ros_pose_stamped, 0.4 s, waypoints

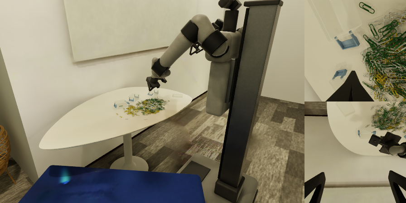R 275 -243 360, 57 1 -82, -3 100 -1, 90. L 531 -83 80, 45 -13 -88, -82 33 -47, 0. Camera -319 979 540, 57 -73 -38, -79 -62 0
right_pose: {position: {x: 0.2745, y: -0.2434, z: 0.3601}, orientation: {x: -0.016, y: 0.955, z: -0.001, w: 0.296}}
right_gripper: {position: 0.0897}
left_pose: {position: {x: 0.5310, y: -0.0832, z: 0.0804}, orientation: {x: -0.547, y: 0.802, z: -0.188, w: 0.152}}
left_gripper: {position: 0.0000}

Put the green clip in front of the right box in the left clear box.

left_pose: {position: {x: 0.5110, y: -0.1420, z: 0.0676}, orientation: {x: -0.545, y: 0.800, z: -0.207, w: 0.144}}
